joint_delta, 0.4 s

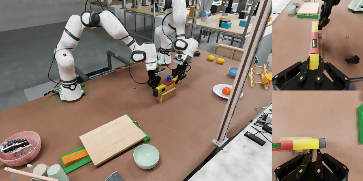R joints 82 31 -33 -113 11 149 44, 444 -38 110, 25 1 -97, 3 -100 0, 18. L joints -26 17 -8 -130 -66 153 114, 462 156 117, 2 -57 -82, -100 -2 -2, 34. Camera 1270 -850 857, -67 51 -55, 61 79 -1

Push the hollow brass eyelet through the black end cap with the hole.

R499501499500501501499541 L499500499500501499501467
